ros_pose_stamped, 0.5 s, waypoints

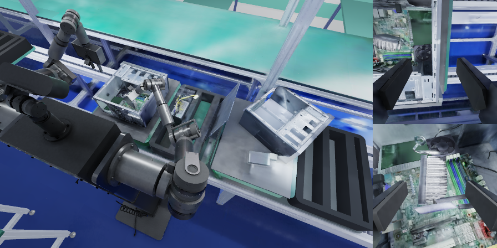R 486 189 245, 18 63 -75, 96 -27 0, 59. L 478 370 422, 0 9 -100, 1 100 9, 45. Camera -98 -430 1130, 49 19 -85, 37 -93 0
right_pose: {position: {x: 0.4856, y: 0.1886, z: 0.2447}, orientation: {x: -0.747, y: -0.564, z: -0.281, w: 0.212}}
right_gripper: {position: 0.0595}
left_pose: {position: {x: 0.4777, y: 0.3697, z: 0.4223}, orientation: {x: -0.006, y: -0.999, z: -0.043, w: 0.001}}
left_gripper: {position: 0.0450}

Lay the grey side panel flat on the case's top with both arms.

right_pose: {position: {x: 0.4834, y: 0.1364, z: 0.3448}, orientation: {x: -0.755, y: -0.550, z: -0.288, w: 0.211}}
right_gripper: {position: 0.0602}
left_pose: {position: {x: 0.4777, y: 0.3698, z: 0.4224}, orientation: {x: -0.006, y: -0.999, z: -0.043, w: 0.001}}
